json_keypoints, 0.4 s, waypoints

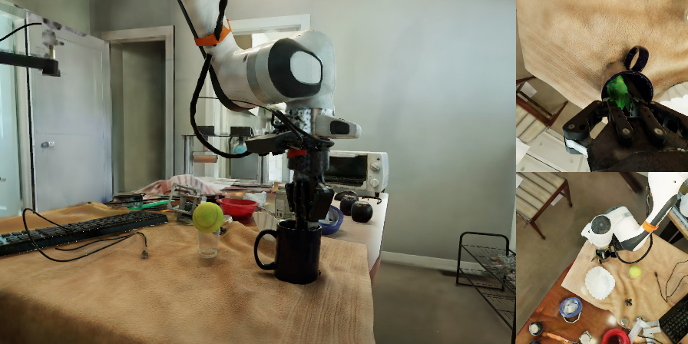R 606 -40 87, -3 -6 -100, 36 93 -7, 23. Camera 168 -389 252, 67 74 -10, 74 -67 4
{"arm": {"points": [609.1, -33.3, 206.5, 597.9, -60.3, 88.2, 613.3, -20.7, 85.4]}}

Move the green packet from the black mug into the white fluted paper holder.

{"arm": {"points": [608.7, -32.1, 233.5, 602.1, -48.4, 114.3, 609.4, -29.5, 113.1]}}
